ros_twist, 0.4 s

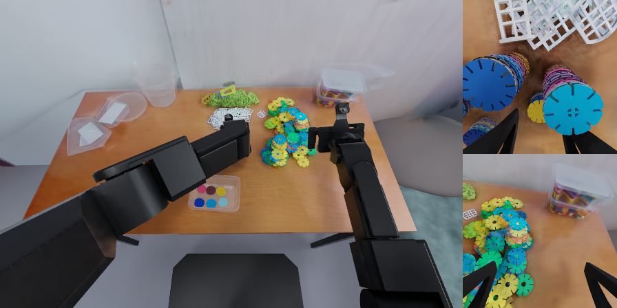R 605 -277 130, 85 -10 -52, -2 -99 17, 99. L 569 20 26, 11 3 -99, 16 -99 -1, 46. Base. Camera 219 25 641, 50 0 -87, 0 -100 0

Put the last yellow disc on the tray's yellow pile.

right_twist: {linear: {x: 0.000, y: 0.000, z: 0.000}, angular: {x: 0.00, y: 0.00, z: 0.00}}
right_gripper: {position: 0.099}
left_twist: {linear: {x: -0.001, y: -0.004, z: 0.000}, angular: {x: 0.00, y: 0.00, z: 0.00}}
left_gripper: {position: 0.042}
cmd_vel: {linear: {x: 0.000, y: 0.000}, angular: {z: 0.000}}
